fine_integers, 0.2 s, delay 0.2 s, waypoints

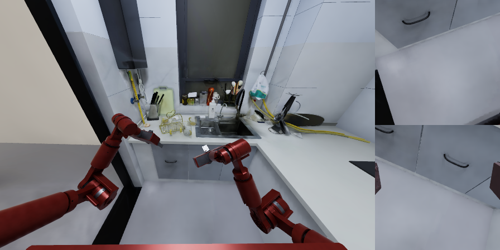R 560 -107 363, 69 5 -72, 30 -93 22, 80. L 631 208 394, 49 -21 -84, -39 -92 1, 94. Base. Camera 104 0 843, 86 0 -50, -1 -100 0
56031,-10736,36319,27693,5581,11353,7957,63142,20836,39379,28522,-5751,8285,9400,0,0,0

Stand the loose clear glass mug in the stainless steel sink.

55969,-10761,36439,27741,5609,11403,7933,63203,20861,39302,28595,-5650,8397,9400,1039,-68,16
